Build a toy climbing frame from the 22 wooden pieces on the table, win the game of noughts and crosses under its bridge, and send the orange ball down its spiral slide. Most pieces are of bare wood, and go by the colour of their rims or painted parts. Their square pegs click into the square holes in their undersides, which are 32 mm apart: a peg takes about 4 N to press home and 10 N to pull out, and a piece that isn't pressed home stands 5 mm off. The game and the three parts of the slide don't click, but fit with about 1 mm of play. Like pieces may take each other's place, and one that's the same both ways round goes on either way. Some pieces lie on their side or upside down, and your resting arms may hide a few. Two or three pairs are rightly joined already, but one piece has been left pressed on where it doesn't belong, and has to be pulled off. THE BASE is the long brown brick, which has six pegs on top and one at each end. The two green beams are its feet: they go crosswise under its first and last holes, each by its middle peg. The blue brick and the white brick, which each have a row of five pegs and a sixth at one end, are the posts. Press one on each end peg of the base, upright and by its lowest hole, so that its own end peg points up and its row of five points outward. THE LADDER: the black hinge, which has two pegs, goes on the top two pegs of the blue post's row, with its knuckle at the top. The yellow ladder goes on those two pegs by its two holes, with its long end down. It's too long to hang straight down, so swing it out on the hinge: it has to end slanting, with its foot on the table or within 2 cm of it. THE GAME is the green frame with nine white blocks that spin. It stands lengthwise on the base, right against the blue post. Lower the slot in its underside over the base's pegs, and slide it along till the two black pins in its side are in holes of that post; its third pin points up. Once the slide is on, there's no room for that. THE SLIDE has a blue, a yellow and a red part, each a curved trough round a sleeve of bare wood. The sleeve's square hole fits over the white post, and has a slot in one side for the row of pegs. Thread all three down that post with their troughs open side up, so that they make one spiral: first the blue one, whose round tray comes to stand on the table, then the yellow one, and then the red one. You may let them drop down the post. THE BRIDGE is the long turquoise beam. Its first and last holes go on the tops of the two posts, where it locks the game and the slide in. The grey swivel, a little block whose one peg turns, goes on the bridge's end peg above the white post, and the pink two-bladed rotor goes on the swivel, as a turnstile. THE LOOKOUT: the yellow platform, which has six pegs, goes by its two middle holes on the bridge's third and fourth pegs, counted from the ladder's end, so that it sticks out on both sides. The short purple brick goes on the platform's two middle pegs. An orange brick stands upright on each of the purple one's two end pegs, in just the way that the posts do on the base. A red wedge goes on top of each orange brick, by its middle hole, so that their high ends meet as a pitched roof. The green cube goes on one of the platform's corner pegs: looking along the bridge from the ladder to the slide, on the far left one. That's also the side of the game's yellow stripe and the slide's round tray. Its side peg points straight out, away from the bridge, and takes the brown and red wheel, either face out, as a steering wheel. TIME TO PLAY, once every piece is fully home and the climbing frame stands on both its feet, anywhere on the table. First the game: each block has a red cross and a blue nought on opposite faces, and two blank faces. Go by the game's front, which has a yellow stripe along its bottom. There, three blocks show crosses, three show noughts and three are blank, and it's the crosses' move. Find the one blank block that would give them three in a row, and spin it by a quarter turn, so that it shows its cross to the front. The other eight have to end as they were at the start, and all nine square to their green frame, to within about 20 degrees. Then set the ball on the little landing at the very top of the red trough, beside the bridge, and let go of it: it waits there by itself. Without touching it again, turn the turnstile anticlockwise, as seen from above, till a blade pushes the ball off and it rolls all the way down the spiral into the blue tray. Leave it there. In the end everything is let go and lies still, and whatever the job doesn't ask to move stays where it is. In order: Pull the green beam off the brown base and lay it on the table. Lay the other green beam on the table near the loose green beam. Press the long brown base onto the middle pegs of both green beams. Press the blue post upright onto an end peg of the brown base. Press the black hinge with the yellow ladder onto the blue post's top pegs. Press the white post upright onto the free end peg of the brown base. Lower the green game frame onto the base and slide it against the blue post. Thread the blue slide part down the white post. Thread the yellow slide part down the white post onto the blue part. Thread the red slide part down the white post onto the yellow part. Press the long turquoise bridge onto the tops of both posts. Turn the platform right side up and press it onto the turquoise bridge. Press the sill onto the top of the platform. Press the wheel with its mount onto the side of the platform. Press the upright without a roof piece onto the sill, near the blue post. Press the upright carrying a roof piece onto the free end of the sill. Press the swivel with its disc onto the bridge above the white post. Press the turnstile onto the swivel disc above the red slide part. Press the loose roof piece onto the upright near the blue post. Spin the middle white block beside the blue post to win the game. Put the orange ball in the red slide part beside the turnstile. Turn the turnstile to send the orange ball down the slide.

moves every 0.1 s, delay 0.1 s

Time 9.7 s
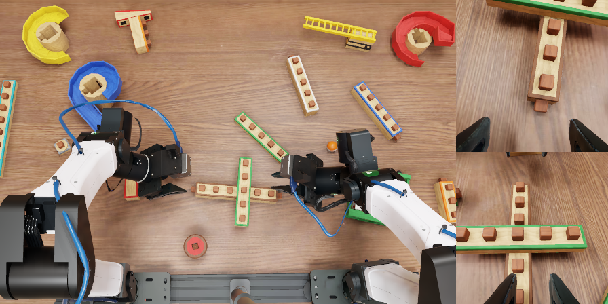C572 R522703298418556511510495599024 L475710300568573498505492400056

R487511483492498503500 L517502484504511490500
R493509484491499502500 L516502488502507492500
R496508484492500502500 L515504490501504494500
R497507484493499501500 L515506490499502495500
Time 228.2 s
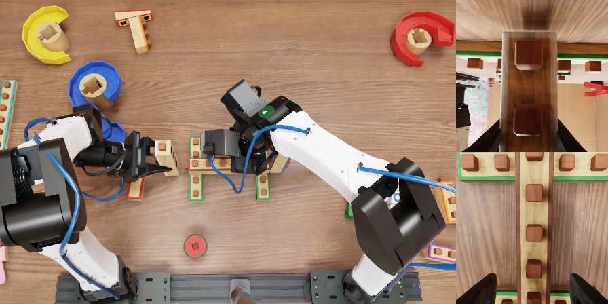C572 R503707311476597499498501600051 L467708310586551503496501600031

hold
hold
hold
R497511501
R494520500
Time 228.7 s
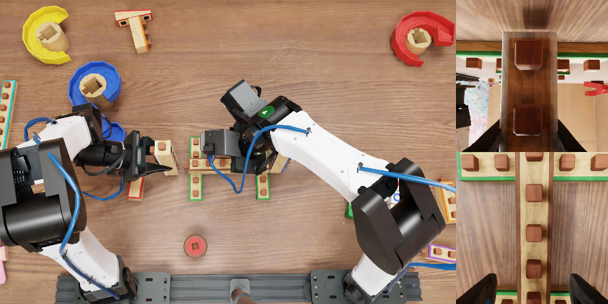C572 R503707311475597499498500600051 L467708310586551503496501600031

R495522499
R499528495497501497500
R499528496497501497500
R499527496497501497500
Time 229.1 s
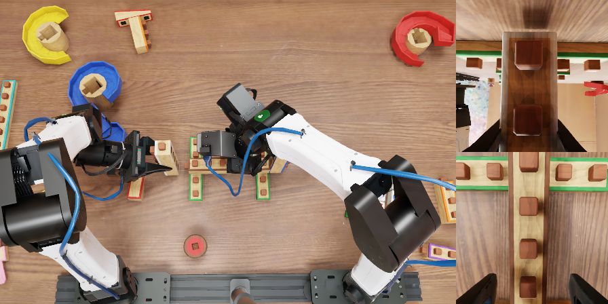C572 R500710312473596501497498600051 L467708310586551503496501600031

R502523496497501497500
R502521496498501498500
R502520497
R502521496498501497500
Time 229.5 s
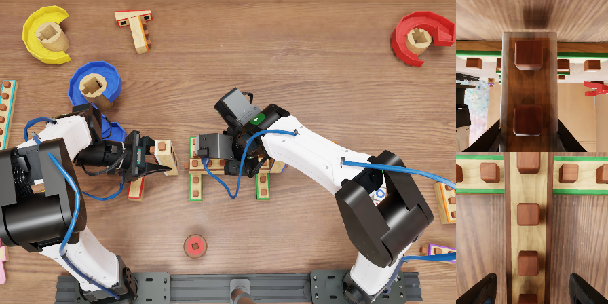C572 R499714312473596501497498600051 L467708310586551503496501600031

R502521496497501497500
R501521496498501497500
R502520497498501497500
R503517496498501497500
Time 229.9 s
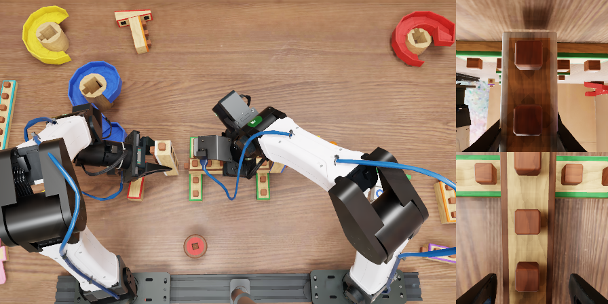C572 R498717312473596501497499600051 L467708310586551503496501600031

R504515497498501497500
R504513497498501498500
R504513498498501498500
R504513497498501497500
R504513497498501497500
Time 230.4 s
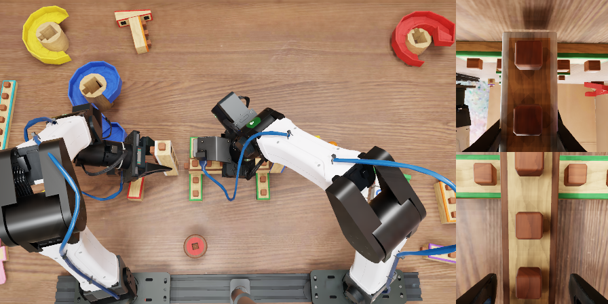C572 R498718312474596500497499600051 L467708310586551503496501600031

R504510497
R503506499
R501502501
hold
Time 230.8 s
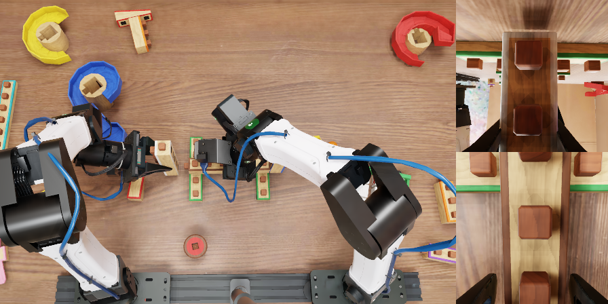C572 R499721311475597499498501600051 L467708310586551503496501600031

hold
R500500500501500500460
R500499500501500500460
R500499500500500500470
